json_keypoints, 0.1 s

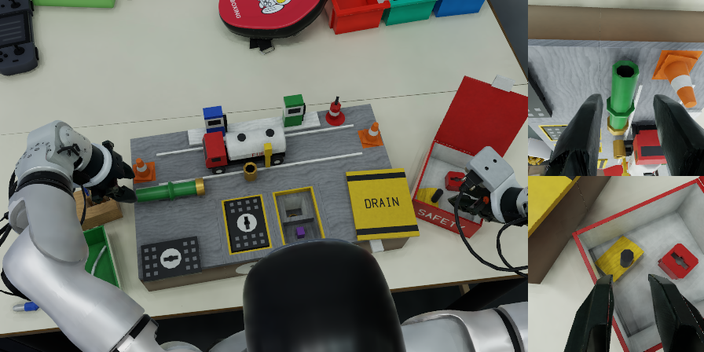R 263 -325 83, 55 34 -76, 53 -85 1, 26. L 331 215 135, 6 -34 -94, 99 10 3, 35. Camera -55 55 849, 46 -7 -88, -14 -99 0
{"right": {"points": [197.6, -366.0, 174.9, 251.4, -306.1, 83.1, 275.6, -344.8, 83.4]}, "left": {"points": [323.2, 256.0, 248.0, 358.2, 217.8, 136.3, 303.6, 212.6, 134.5]}}

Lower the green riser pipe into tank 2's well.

{"right": {"points": [197.5, -366.0, 174.8, 251.1, -306.1, 82.8, 275.4, -344.8, 83.1]}, "left": {"points": [333.2, 252.2, 246.8, 362.6, 211.4, 134.3, 306.8, 210.4, 133.9]}}
